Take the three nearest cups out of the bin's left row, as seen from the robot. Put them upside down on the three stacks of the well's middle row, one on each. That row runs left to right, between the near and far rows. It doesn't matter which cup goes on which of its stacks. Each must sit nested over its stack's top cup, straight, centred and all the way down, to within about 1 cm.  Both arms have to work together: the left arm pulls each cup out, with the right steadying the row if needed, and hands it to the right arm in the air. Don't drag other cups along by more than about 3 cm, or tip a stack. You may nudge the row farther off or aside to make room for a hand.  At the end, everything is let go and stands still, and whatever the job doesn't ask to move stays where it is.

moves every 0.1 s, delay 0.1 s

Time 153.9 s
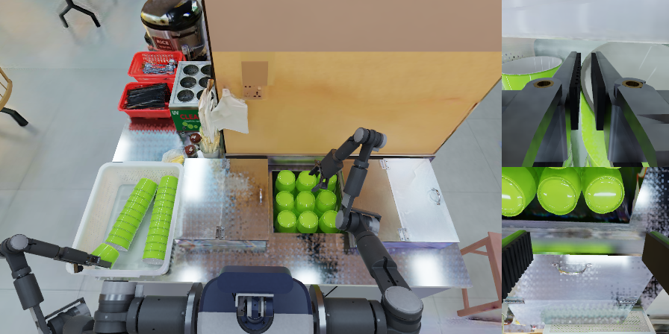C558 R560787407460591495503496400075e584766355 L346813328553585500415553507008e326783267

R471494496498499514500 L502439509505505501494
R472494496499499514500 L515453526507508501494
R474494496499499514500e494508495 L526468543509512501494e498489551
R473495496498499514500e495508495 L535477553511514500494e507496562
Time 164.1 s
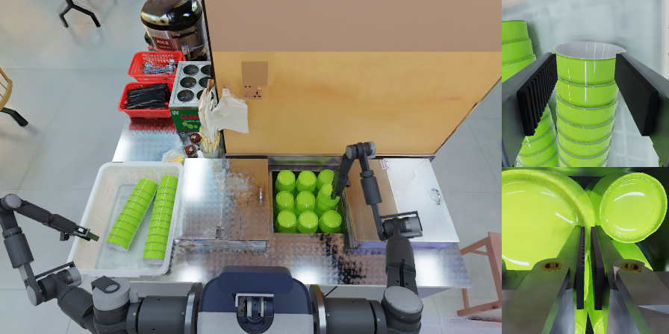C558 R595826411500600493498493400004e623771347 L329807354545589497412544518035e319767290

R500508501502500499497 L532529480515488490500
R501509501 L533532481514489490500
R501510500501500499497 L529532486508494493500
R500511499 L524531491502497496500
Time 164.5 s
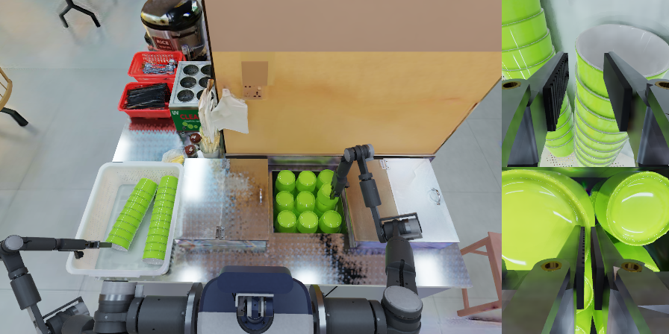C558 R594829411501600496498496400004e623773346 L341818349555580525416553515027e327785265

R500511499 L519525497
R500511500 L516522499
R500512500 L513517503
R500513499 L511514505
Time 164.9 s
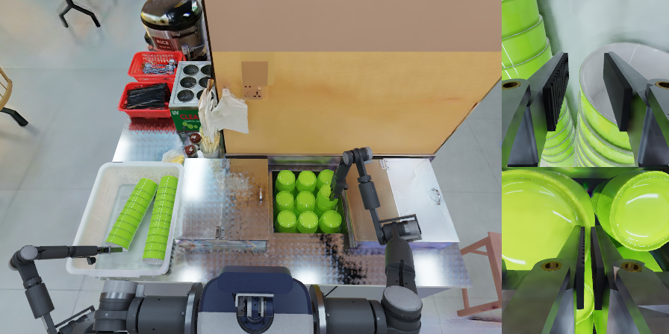C558 R595834412502600497498497400004e623775344 L348827348556578528417554514027e334793260

R501513499 L508510508
R501512500 L507507510
R500510500 L505504508
R500508499 L503502505
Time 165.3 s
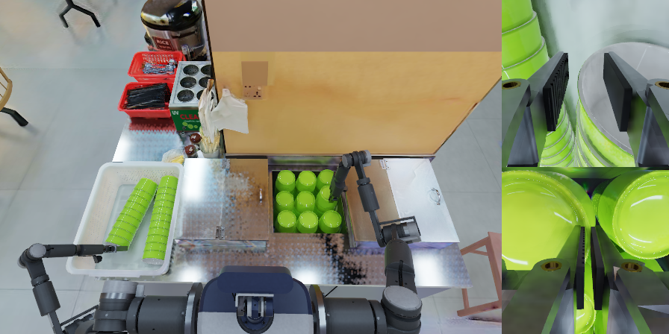C558 R595839411502600497498497400004e623777343 L351831351556578527417554514027e336795261

R500506499 L501501502500500500474
R500504500 L500500501500500500474
L500500500500500500486
L500500500500500500494
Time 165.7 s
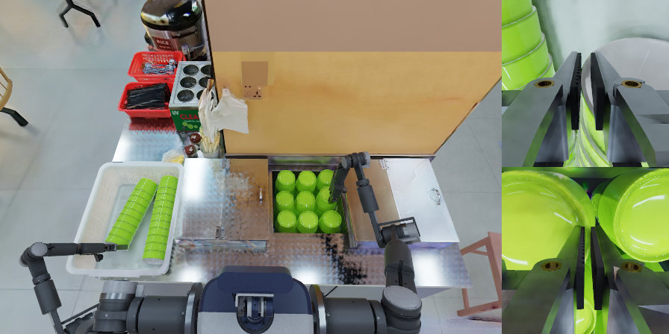C558 R595841411502600497498497400004e623778343 L352831353556578528417554515007e336795262

L500500500500500500494
L500500500500500500494
L500500498
L499499496498500501494
R500500500500500500519 L498497491494500502495
R500500500500500500519 L497495487491500502495
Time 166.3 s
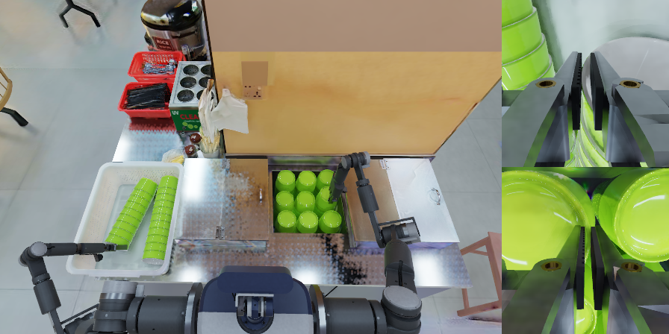C558 R595841411502600497498497400005e623778343 L352831352556579526417554514006e335794263

R500499500500500500516 L495493484490500502495
L495492481490500503495
R500492500 L495493482494500502495
R500484500 L495494482497500501495
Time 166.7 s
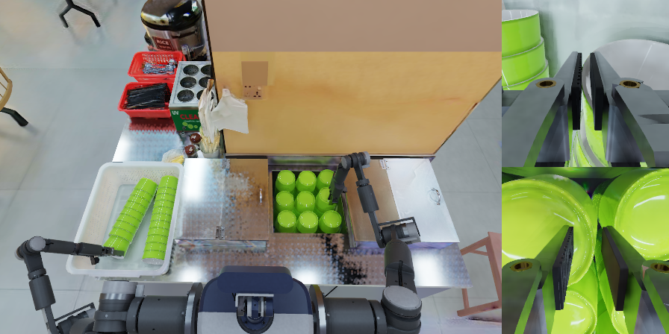C558 R595841411502600496498496400021e623778343 L350829344553584514415553505006e331790263

R499473501500500502540 L496486484
R498465501500500504540 L496476488
R497458502501500505540 L496461492501501500495
R496455502500499507522 L497449495502502501495
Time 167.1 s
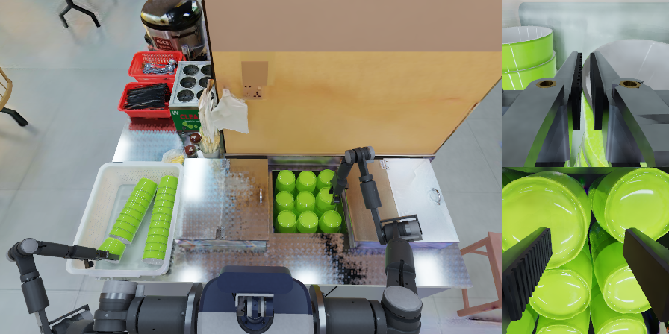C558 R594829410498600496498496400058e624774345 L349821337553584512415553505006e328786262

R490458502500499509511 L498441501503504501495
R484461501500500510500 L500436505504505501495
R474468499499500513500 L511447521507508502495
R466474497499499516500 L521460534509511501495e492485544
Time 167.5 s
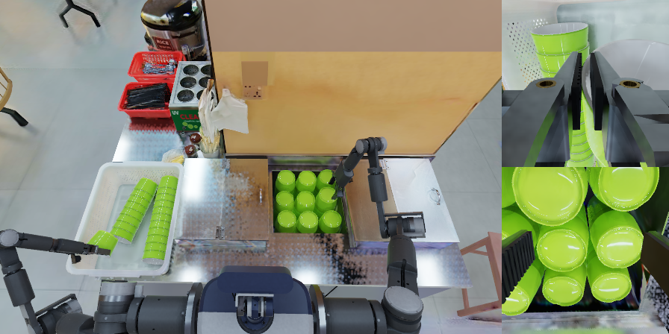C558 R588812411484599495500495400073e624768348 L350797338554584512416552512006e322777270

R463479496499499516500 L531473544510514501495e500494553
R462483496499499516500 L537481553511515501495
R459483494499498517500e480512500 L542483557512516500495
R457482494498499518500e477513500 L544482559513518500495
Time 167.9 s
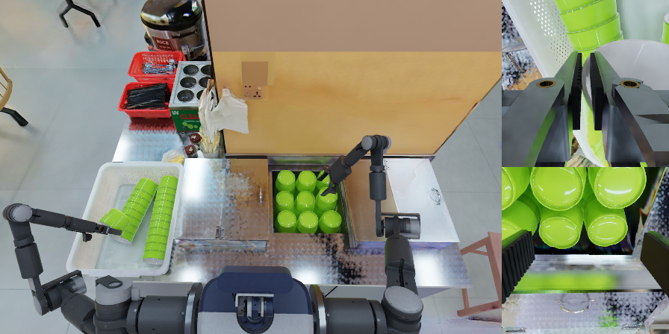C558 R572802409461592494503494400073e620769349 L364787357555583512420548536006e322773291

R455482494498499519500 L546482558512518500495
R456482493499498518500 L547482557512517500495
R456482493499499518500 L555485544511516500495
R456483494498499518500 L562489532510516500495e535503548
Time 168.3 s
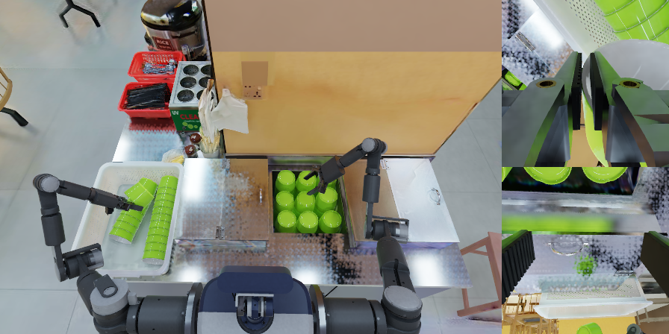C558 R554794407437577491506494400073e611775349 L384780380558580512433539563006e332771316

R457483494498498518500 L569494518510515500495e537509540
R457482493498498518500 L576495507509514500495
R456481493498499518500 L577498502509515500495
R456482493498499518500 L577498502509515500495
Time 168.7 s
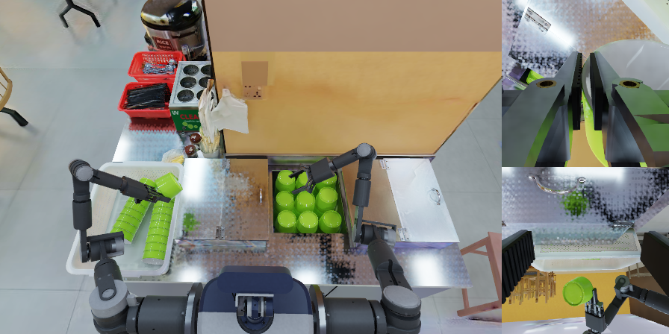C558 R535786405419557489510494401073e601780347 L413778386560579510448529581006e347774332

R458483493498498517500 L577498502509514500495
R460484493498498516500 L577498502509514500495
R463484493499499516500 L574498501508514500495
R465485493499499515500e470508490 L571498501508513500495e548500524
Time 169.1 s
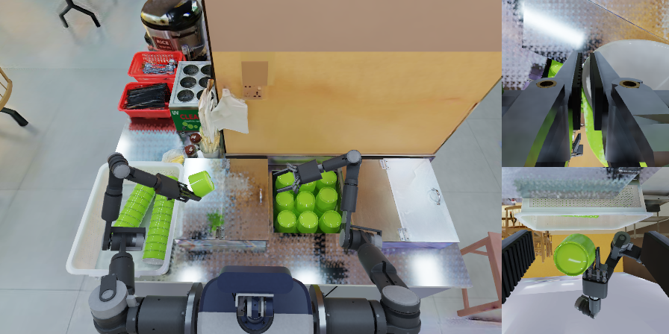C558 R518779403407535486513495401073e590785344 L445778387562578508466517592006e363776343

R475490495499499510500e478504493 L570498501508513500495e549499522
R484493497499499506500 L572497500508514500495
R493497498500499503500 L554498499506510500495
R498499499 L536498499504506500495
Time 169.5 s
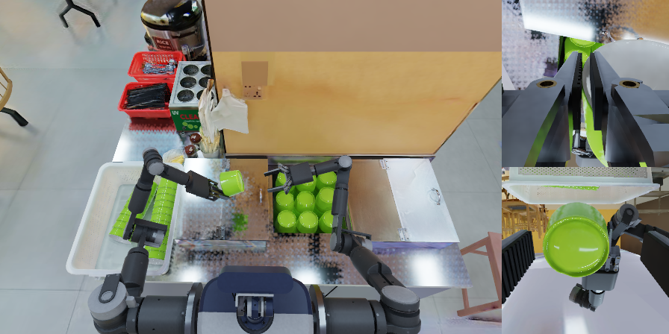C558 R509775402404523485514496401073e582787341 L473777388563577506484506598006e381775351

L517499500502503500495
L505499499
hold
hold
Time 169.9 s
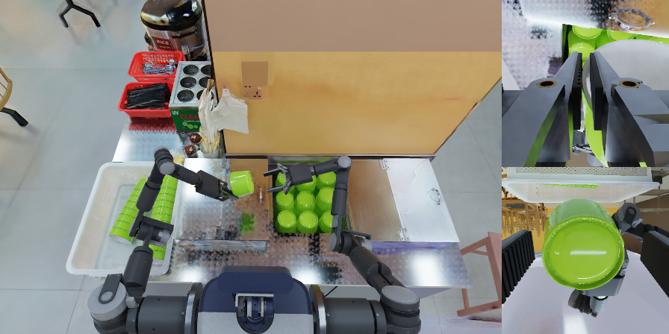C558 R509775402404522485515496401073e582787341 L480777388563577505488503599006e387774352

hold
R498498497500500499460
R496496494500501499460
R491493489500501498460
R487491484500501497480
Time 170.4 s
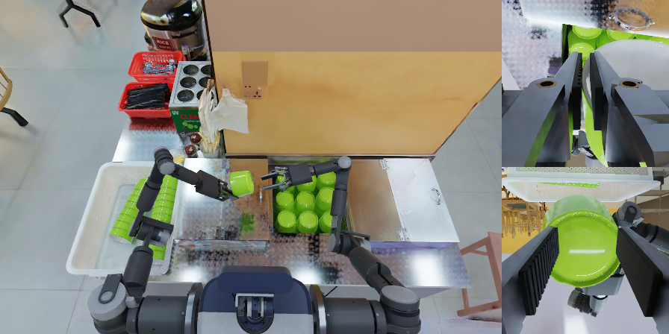C558 R507773400404523486514496401033e580788340 L480777388563577506488503599006e387774352

R486489482501502498500
R486488482501502498500e497508491
R485491484501501497500e500506494
R485495485501501497500
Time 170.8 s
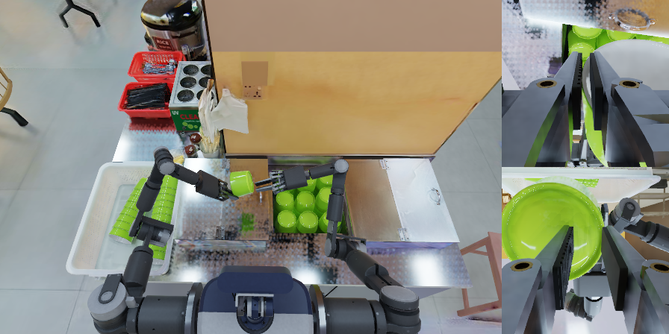C558 R501768393404526488511496401021e577791336 L480777388563577506488503599006e387774352

R486498491
R488502495
R491503497e507503499
R492503498e510502500
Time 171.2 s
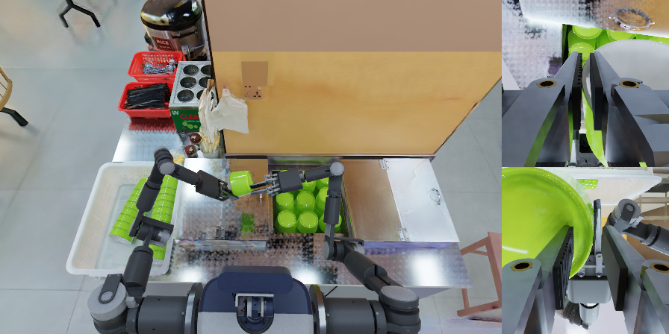C558 R496767390405528490510496401021e575792335 L480777388563577506488503599006e387774352

R496504499
R497502499
R498501499500500500479
R499501499500499500479e505500501
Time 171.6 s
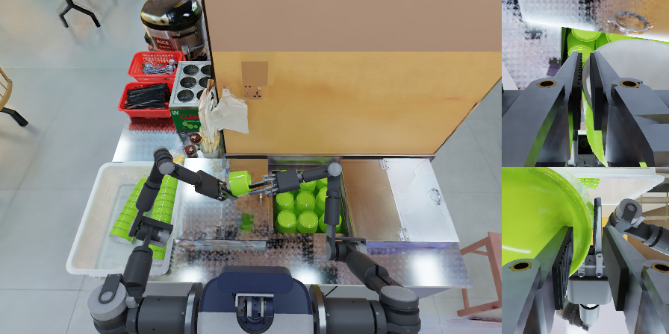C558 R494768390405528490509497400016e577793334 L479778388563578506487503599006e386774352

R499501498500499499489
R500500500500500500504 L506496501
R500500500500500500500 L506496501
R499503498 L502499500
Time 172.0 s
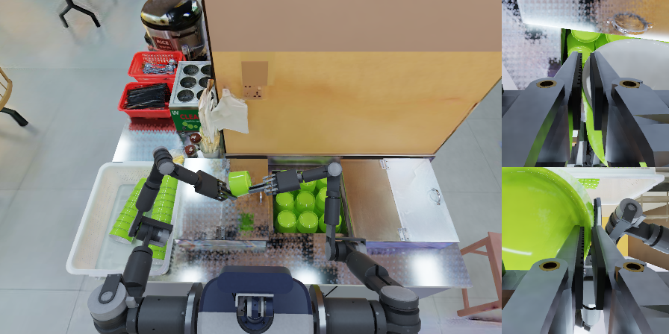C558 R494768390405528490509496401005e577793334 L479778388563578506488503599006e386774352

hold
hold
hold
R499500500500500500495
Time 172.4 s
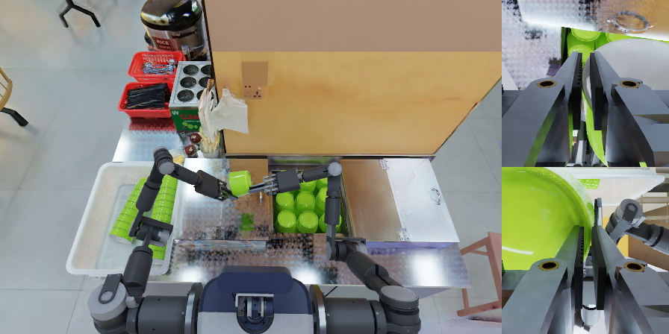C558 R495768390405528490509496400006e577793335 L479778388563578506487503599006e386774352

R499500500500500500495
R500500499500500500495
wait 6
L501499499500500500521
L501499499500500500521
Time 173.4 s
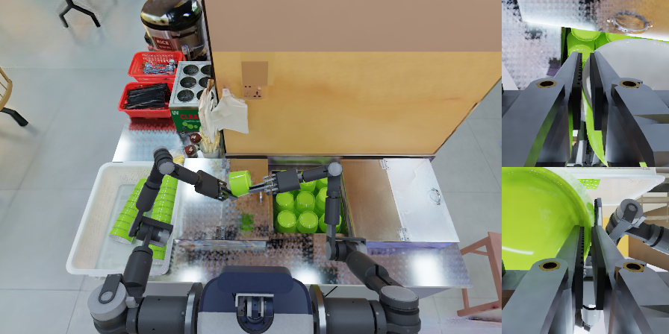C558 R495768390405528490509496400005e577793335 L479777388563578506487503599007e386774352

L501500500500500500518
hold
hold
hold
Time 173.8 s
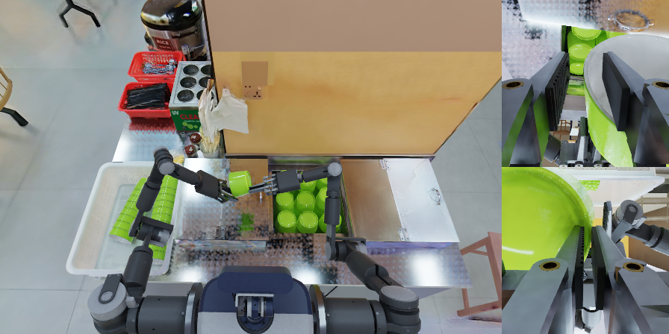C558 R494769390405529490509496400005e577793335 L480777388563577506488503599025e386774352

hold
R503499500 L496501500
R506498501 L492502499
R516500503500500497496 L481504499499499500500
R526503505500500494496 L470506499498498500500
R534510510501501488496e530488517 L453507499496494501540
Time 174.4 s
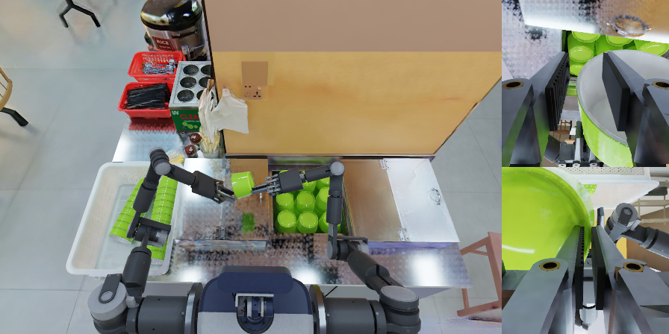C558 R499769390406531489510495401005e580791336 L474778388563577506487503599025e382775351

R539517513501501483496e533482521 L440507498494491502540
R546527516502501476496 L433504499492489503538
R549533519502501471496 L430503499491488503519
R548532520502501472497 L426502499491487503508
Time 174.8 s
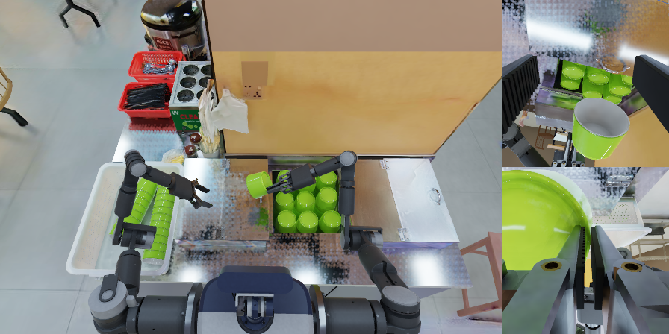C558 R516779395419558490507493400004e593784344 L449780387560580506474513596070e368776345

R546529518501501473497 L422503498490486503500
R548531518501501472497 L421503499489486503500
R550532519502500471497 L421503498489486504500
R548531518502500472497 L421503497490485504500e469490481
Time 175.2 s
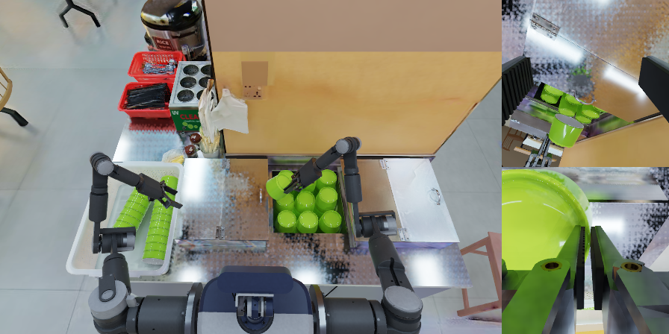C558 R537794402450586491503492400004e602772351 L417782386555584503456525586074e352773337

R545529516501501474497 L421503496490485503500e471489480
R540530513501501477497 L425506490489485503500
R537533511501500480497 L426511484488484504500
R528533506500500487497 L428516477487482504500
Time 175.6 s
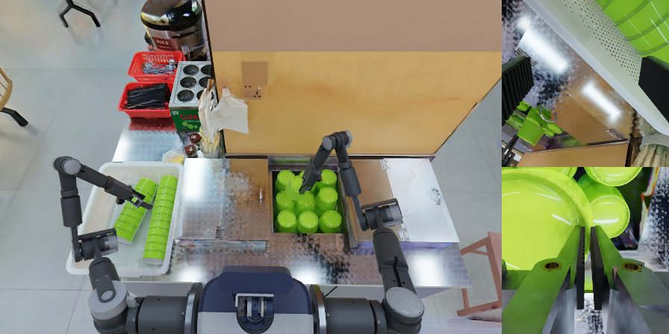C558 R556808408486599493500492400004e605764354 L384784383549587501437535569074e339768328

R520532502500500492497e501513494 L430519472486481504500
R516531500500500494497e501516493 L433520471486482504500
R512529498500501496497 L436519472486483504500
R509520499 L437521472487484504500
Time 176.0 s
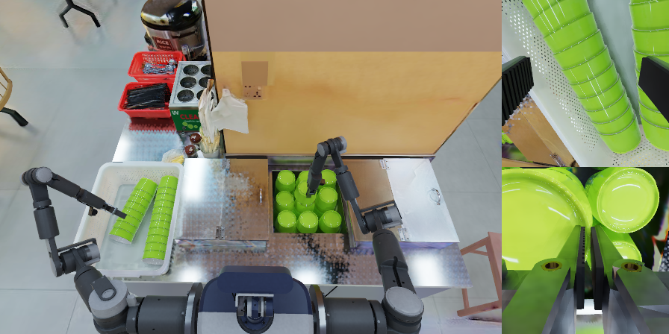C558 R564821409498600493499493400004e605767353 L355791373544590496419542542074e328765315

R506512499 L438523473488484504500
R502505500 L449524477491488503500
L461523481494493502500
L477518487497496501500
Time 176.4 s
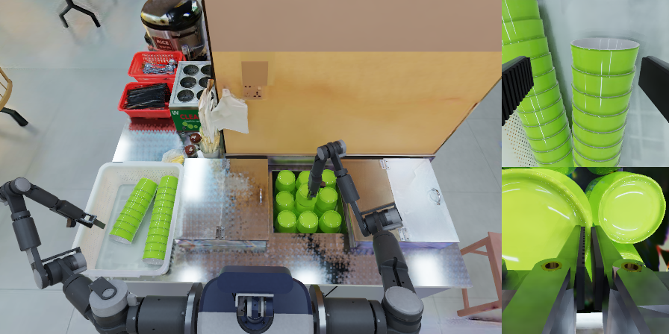C558 R566825409499600493498493400004e606770351 L332801363541591490411542519074e321761306

L489512493
L495507496
L499502498
hold
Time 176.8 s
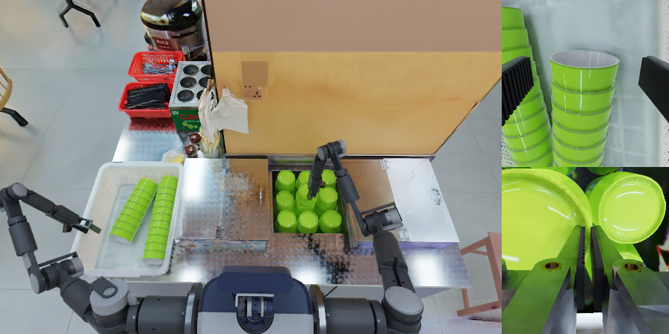C558 R566825409499600493498493400004e606770351 L327806360541591489411542516074e320761302

hold
hold
R500501500 L506504499503498498460
R501502500 L512508497507496496460
R501504499500500499497 L521517492512492493466
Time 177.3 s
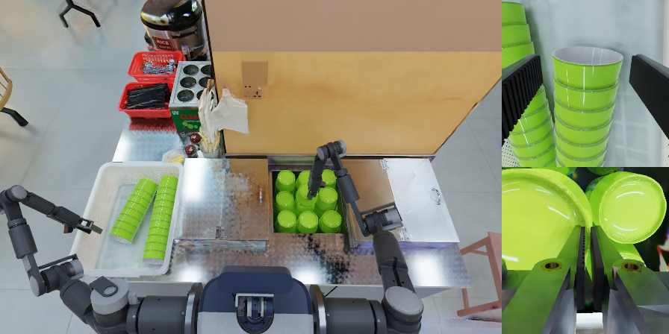C558 R566825409499600493498493400004e606770351 L329806361543590494411543517054e320764298

R501506499501500498497 L529523489516490490485
R501508499 L531529483514491490500
R501508499 L532533483512491491500
R501509500 L528531488507494494500
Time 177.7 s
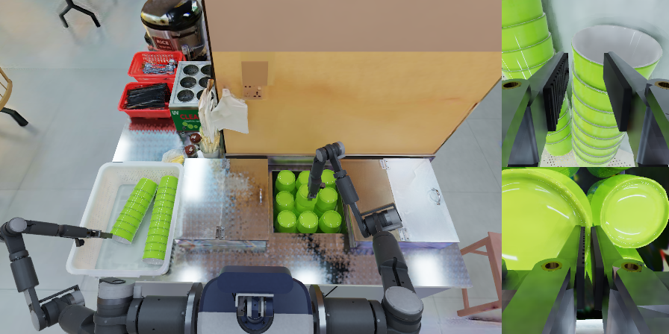C558 R566828409501600494498494400004e607771351 L341814359553582522415551516027e322778275

R501510500501500499497 L522529491502498497500
R500511499 L518525498
R500512499 L517523500
R500512499 L514518504
